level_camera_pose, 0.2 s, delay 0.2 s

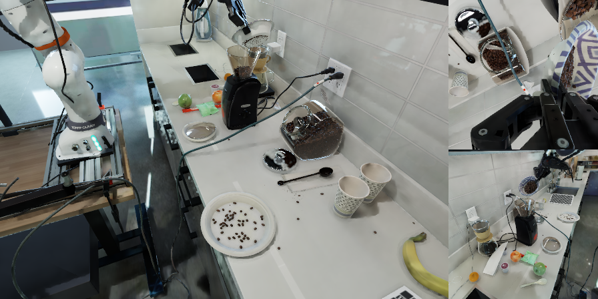R 73 241 905, 53 85 9, 13 -18 97, 11. Camera 686, 0 64 77, 100 0 0
R518560476553585509513482597011

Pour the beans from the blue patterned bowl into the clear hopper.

R518561478555583502512489599011
